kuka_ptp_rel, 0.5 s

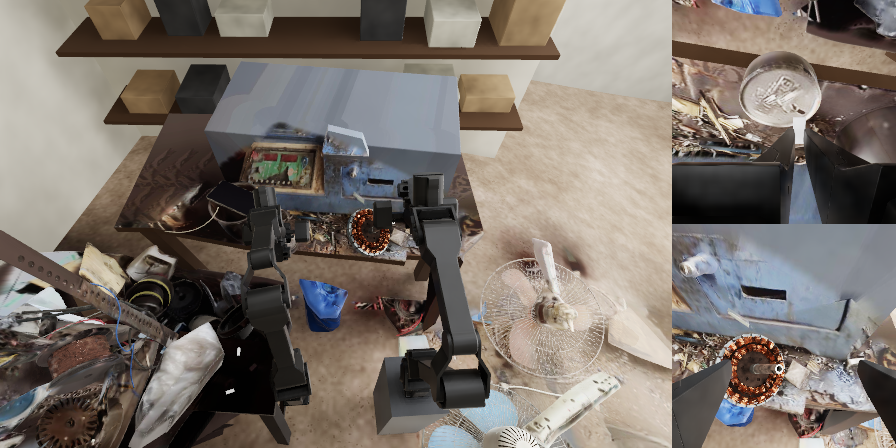R joints 0 69 73 -44 0 0, 348 -151 279, 77 0 -64, 0 -100 -1, 86. L joints 7 105 72 -33 4 -173, 426 194 68, 42 -1 -91, 1 100 0, 5. Camera -174 36 981, 57 -1 -82, -6 -100 -3

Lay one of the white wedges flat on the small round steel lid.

R: GRIP(86.0)
L: PTP_REL {A1 0.25, A2 0.22, A3 -4.28, A4 5.98, A5 0.37, A6 -0.05}
L: GRIP(0.4)
